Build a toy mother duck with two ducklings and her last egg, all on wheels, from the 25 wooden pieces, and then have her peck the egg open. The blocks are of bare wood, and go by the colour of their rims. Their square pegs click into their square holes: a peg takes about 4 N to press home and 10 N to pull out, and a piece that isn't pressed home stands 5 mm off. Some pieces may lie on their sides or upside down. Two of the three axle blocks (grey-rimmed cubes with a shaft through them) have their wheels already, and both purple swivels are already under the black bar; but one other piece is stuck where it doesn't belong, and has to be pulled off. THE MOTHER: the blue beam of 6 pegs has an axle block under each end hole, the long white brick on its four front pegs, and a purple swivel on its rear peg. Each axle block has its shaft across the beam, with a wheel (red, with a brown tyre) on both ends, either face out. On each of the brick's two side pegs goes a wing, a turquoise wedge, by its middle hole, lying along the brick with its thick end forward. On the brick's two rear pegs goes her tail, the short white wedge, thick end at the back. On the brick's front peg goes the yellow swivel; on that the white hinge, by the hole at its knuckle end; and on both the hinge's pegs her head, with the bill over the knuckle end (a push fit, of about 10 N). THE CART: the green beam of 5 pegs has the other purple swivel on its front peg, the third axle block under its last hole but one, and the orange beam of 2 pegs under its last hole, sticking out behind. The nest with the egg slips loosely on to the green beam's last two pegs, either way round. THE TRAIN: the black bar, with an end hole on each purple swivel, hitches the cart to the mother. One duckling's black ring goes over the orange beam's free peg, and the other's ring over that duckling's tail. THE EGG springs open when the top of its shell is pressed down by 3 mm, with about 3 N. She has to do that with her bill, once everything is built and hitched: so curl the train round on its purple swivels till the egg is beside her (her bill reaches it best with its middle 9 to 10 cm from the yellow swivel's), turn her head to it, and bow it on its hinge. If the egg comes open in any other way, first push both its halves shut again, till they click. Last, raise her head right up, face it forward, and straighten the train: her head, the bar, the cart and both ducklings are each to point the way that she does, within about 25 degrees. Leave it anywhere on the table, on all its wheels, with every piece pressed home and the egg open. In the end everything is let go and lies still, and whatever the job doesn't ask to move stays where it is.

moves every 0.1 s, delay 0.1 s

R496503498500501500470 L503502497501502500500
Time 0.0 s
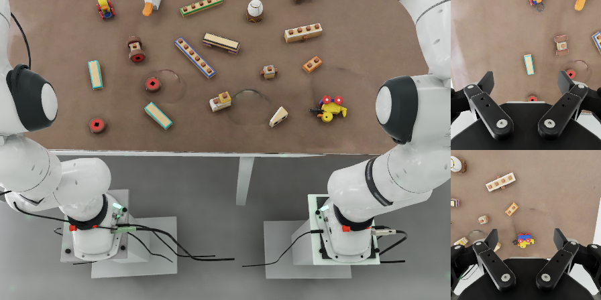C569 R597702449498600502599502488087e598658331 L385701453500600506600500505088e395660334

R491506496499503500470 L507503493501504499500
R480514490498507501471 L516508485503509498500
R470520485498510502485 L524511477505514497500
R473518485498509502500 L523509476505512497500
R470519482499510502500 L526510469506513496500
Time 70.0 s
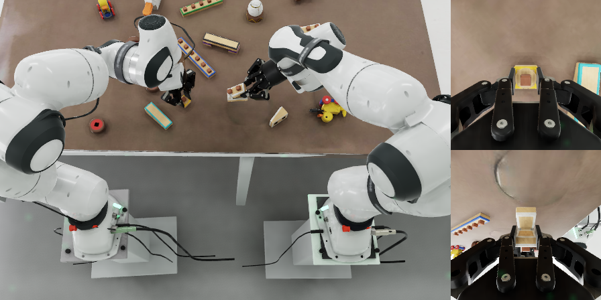C569 R514768402434575497507502400032e590657309 L468786403514598489436500423030e403659325

L503510503501503499490
L504510503501502499490
L504508503502502499490
L504507503502502499490
L503505503501502499490
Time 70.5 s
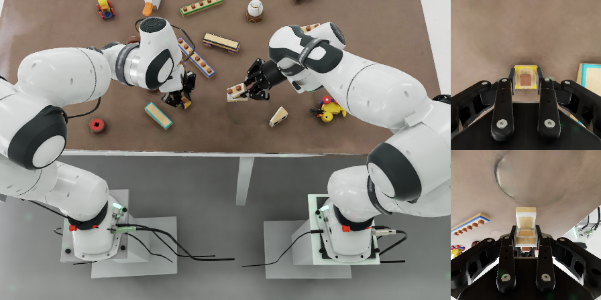C569 R514768402434575497507502400032e590657309 L468789403514598488436500423030e404659326

L503504503
L503503503
L503503503
L503503503
L503503502
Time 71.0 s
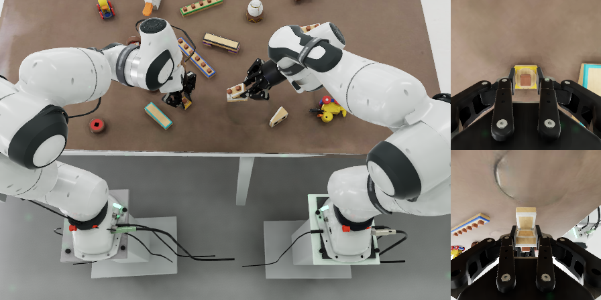C569 R514769402434575496507501400032e589657310 L468789403514598489435501424030e404659327

L502502502
L501501501
hold
hold
R501503500 L501501501500500500525
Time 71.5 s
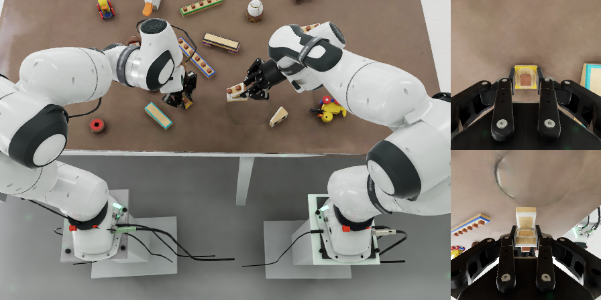C569 R514769403434575496507501400032e589657310 L469789403515598489434501424030e404660327

R501506500 L501501501500500500525
R501513500 L500497502500500500525
R501520500 L499493502500500500515
R501526499 L497479503
R500530498 L495468503
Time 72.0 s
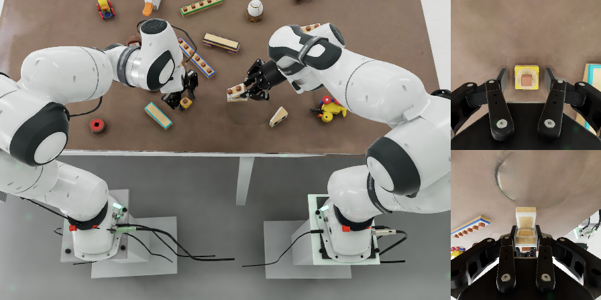C569 R514771403434575497507501400032e589657313 L469790404515598489435502424055e404660328

R500529497 L490456503
R499526496 L483446501
R499519495 L482452498
R498512495 L473452498
R497508495 L466453497
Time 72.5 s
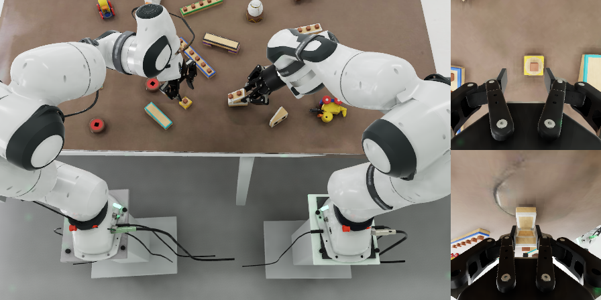C569 R515780404434575496506500400032e588657320 L468780408516598489435502424055e402659325

R497506496 L465457497
R497504496 L460457499
R497504495 L458457499
R497503495 L458459498
R498503495 L466466495
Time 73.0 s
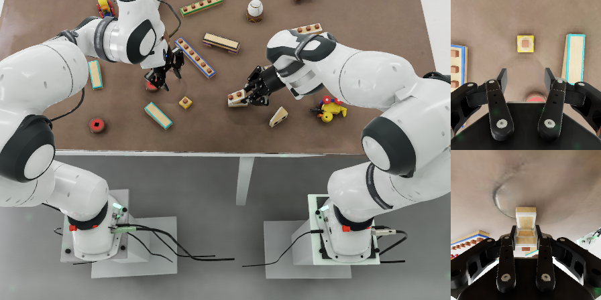C569 R514781404434575496506500400032e588657321 L458769411516598489435502424055e399659318

R498503496 L470469493
R499503496 L474472492
R500503496 L475473492
R501502497 L476475492
R502502498 L478476491
